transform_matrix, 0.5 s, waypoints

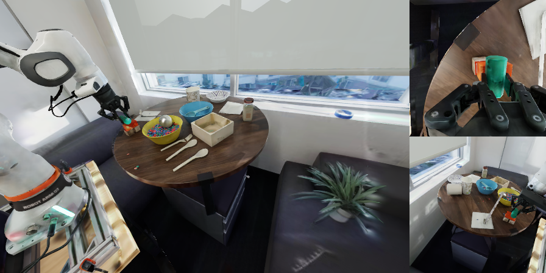R 329 103 85, 19 3 -98, 97 14 20, 31. Camera 215 -587 373, 52 60 -60, 70 -71 -10
matrix: -0.145 0.970 0.193 0.329 0.989 0.141 0.032 0.103 0.004 0.196 -0.981 0.085; gripper: 0.031

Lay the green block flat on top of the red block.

matrix: -0.152 0.968 0.198 0.340 0.988 0.148 0.033 0.102 0.003 0.201 -0.980 0.083; gripper: 0.000
